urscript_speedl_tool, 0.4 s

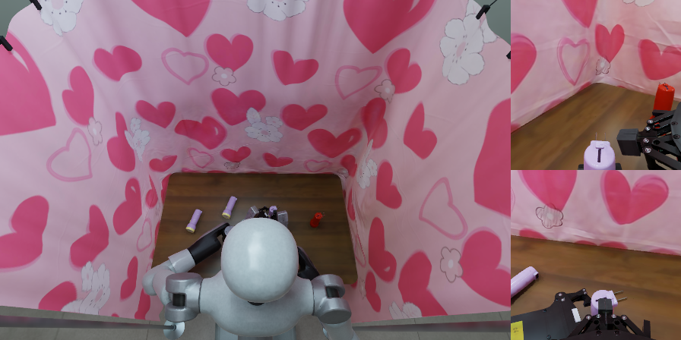R 99 1218 486, -18 34 92, 98 0 19, 0. L 88 1283 513, 80 26 55, 57 0 -82, 37. Camera 1364, 0 86 51, 100 0 0

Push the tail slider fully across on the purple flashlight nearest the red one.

speedl(in_tool([-0.001, -0.007, -0.021, 0.00, -0.01, 0.00]), a=5) # right
rq_move(255) # right
speedl(in_tool([0.000, 0.000, 0.000, 0.00, 0.00, 0.00]), a=5) # left
rq_move(158) # left
